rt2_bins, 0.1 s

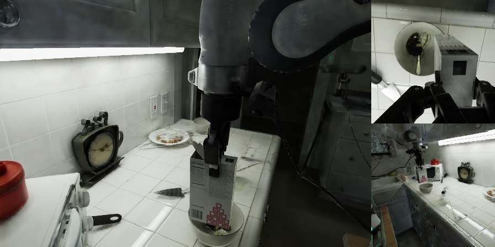R 508 124 240, -1 -3 -100, -11 99 -3, 37. Camera 382 536 492, 42 -84 -34, -89 -45 2

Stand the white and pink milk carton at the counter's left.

0 127 135 127 129 128 127 253
